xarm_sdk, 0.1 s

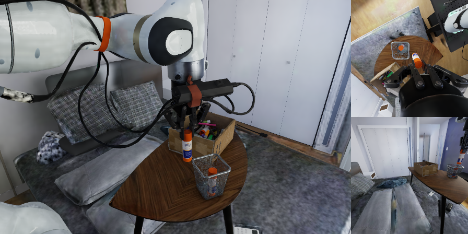R 403 -39 237, 2 0 -100, -83 56 -2, 28. Camera -59 -337 570, 72 52 -45, 58 -82 -2
arm.set_servo_cartesian([403.2, -38.9, 236.8, -179.1, 0.4, -123.9])
arm.set_gripper_position(269)

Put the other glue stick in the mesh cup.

arm.set_servo_cartesian([439.9, -57.3, 238.4, -180.1, -0.2, -123.8])
arm.set_gripper_position(1)
